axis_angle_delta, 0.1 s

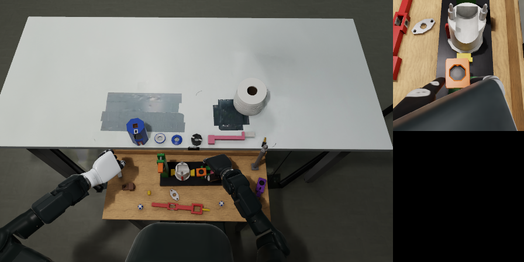R 457 -50 -5, -6 58 -81, 100 8 -2, 33, tips -17 87 194, -10 134 187, -19 101 133, -40 110 125, -61 122 120. L 427 302 87, 15 9 -99, 52 -85 0, 70, tips 62 71 158, 54 172 156, 50 112 118, 72 114 107, 94 120 97. Camera 77 -37 1145, 44 2 -90, 5 -100 0

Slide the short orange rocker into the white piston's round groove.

right position: 1.1 0.8 0.8; rotation: 0.18 -0.68 -0.71 1.6; gripper: 1.4
left position: 0.0 0.0 0.0; rotation: -0.47 -0.84 -0.28 0.1; gripper: 7.5; thumb: 0.0 0.0 0.0; index: 0.0 -0.1 0.0
